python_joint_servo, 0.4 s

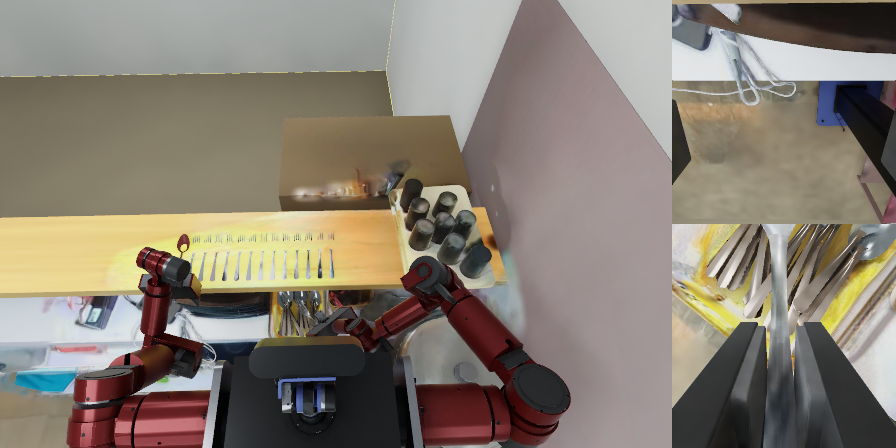R joints -19 112 -42 -77 -140 -43 -82, 322 7 140, 30 40 -87, 63 -77 -13, 11. L joints -114 -90 106 -115 -10 138 -22, 378 434 259, -1 1 -100, -1 -100 -1, 78. Camera -86 -35 1380, 55 -2 -83, -3 -100 0
right.servo_j([-0.323, 1.958, -0.735, -1.348, -2.436, -0.743, -1.425])
right.gripper.move(0.011)
left.servo_j([-1.984, -1.569, 1.856, -2.006, -0.171, 2.406, -0.378])
left.gripper.move(0.078)

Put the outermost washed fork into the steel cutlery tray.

right.servo_j([-0.537, 2.078, -0.751, -0.922, -2.383, -0.627, -1.554])
right.gripper.move(0.005)
left.gripper.move(0.077)
